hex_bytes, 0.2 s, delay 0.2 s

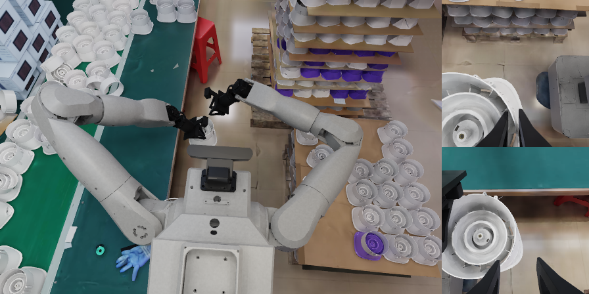R -36 1014 760, -64 77 4, 6 0 100, 35. L -74 1073 651, 65 76 -5, -6 -2 -100, 10. Camera 1496, 1 87 49, 100 -1 0

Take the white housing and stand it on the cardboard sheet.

82B7E789D80080080099C8027FE7FB800800800FFF
